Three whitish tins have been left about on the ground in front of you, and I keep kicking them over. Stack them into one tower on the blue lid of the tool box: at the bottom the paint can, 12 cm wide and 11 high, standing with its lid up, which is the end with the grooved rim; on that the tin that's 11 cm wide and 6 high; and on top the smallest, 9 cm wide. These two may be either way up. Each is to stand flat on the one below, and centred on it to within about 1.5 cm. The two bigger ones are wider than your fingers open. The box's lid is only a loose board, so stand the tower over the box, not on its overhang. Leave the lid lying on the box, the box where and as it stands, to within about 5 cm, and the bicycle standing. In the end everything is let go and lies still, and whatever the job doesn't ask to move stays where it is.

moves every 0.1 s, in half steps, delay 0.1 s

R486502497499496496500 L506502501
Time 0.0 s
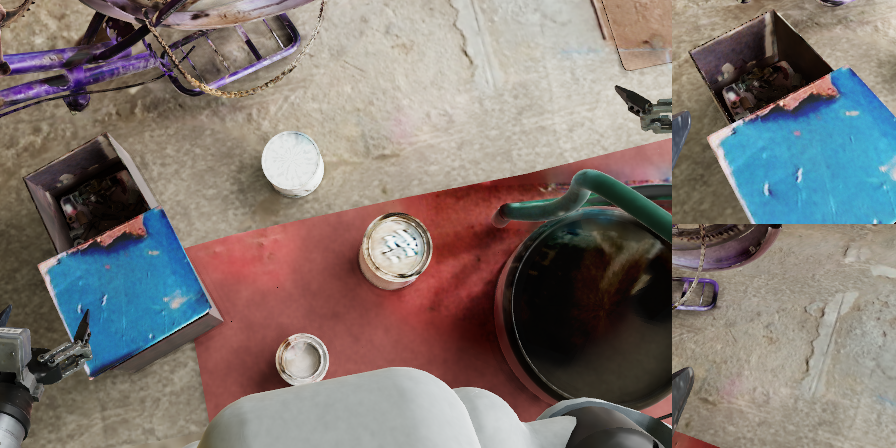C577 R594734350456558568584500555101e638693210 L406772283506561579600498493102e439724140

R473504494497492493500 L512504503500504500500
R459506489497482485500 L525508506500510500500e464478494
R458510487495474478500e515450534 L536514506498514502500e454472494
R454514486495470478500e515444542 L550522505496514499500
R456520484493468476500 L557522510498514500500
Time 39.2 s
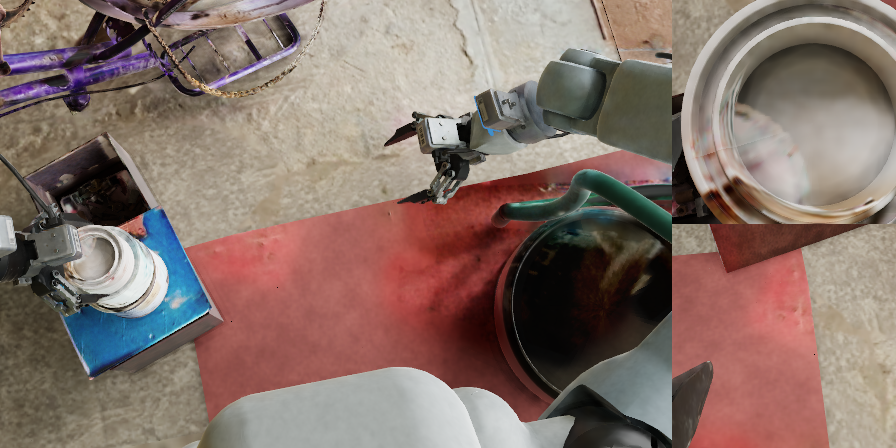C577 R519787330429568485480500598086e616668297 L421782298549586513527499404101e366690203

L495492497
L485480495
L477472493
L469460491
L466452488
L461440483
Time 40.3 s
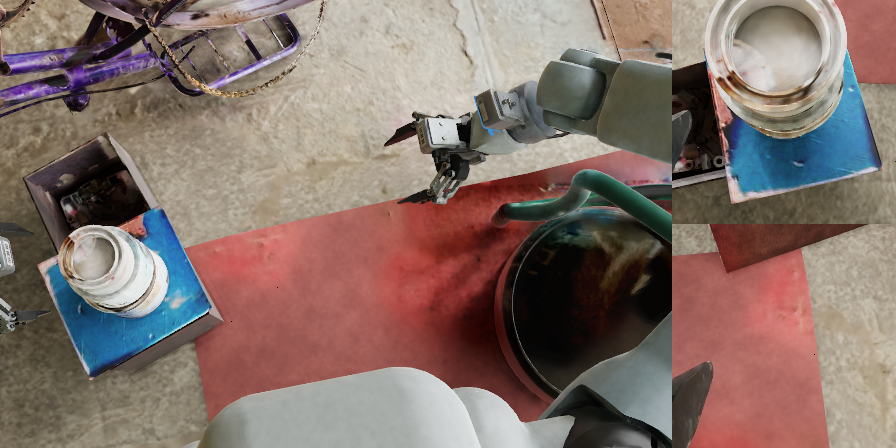C577 R519787330429568485480500598086e616668297 L408761290549586513527499404101e368668194

L499488494
L500494498
hold
hold
hold
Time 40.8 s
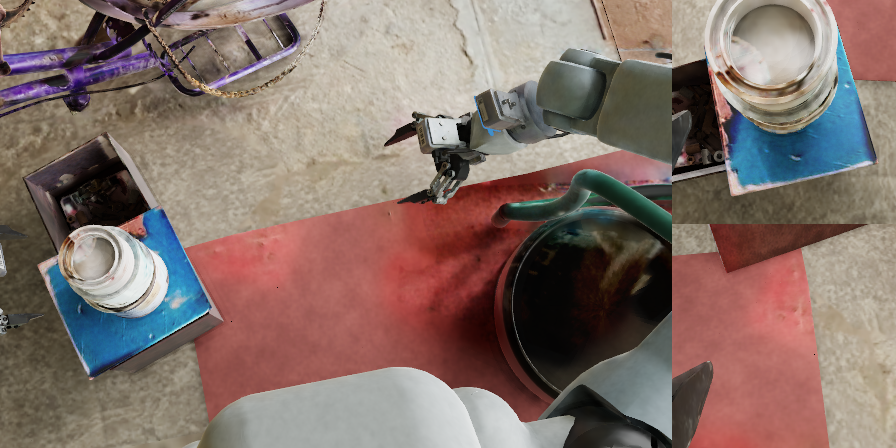C577 R519787330429568485480500598086e616668297 L407759289549586513527499404101e368665193

hold
hold
hold
hold
hold
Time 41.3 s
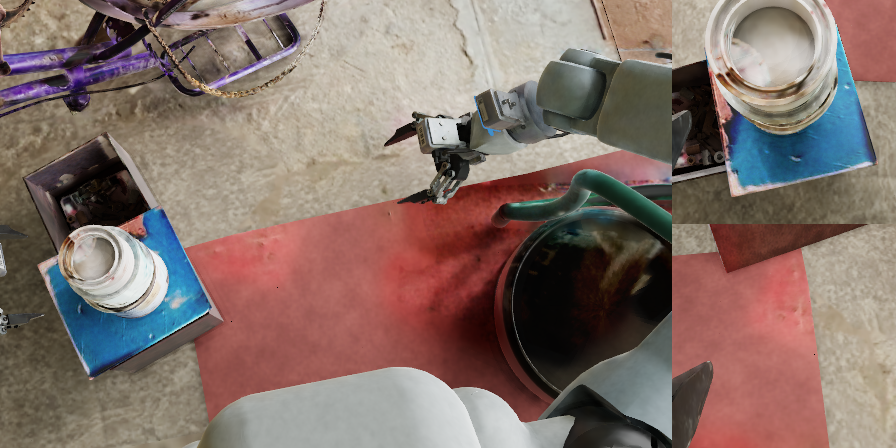C577 R519787330429568485480500598086e616668297 L408759289549586513527499404101e368665193

hold
hold
hold
hold
hold
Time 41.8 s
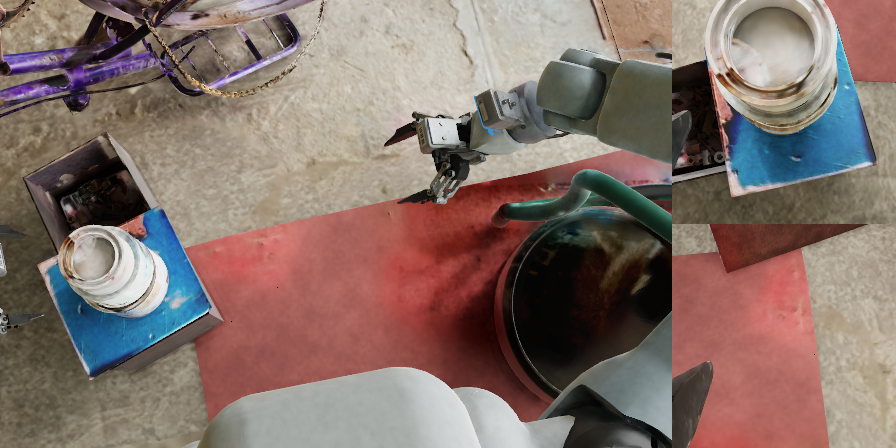C577 R519787330429568485480500598086e616668297 L408759289549586513527499404101e368665193

done
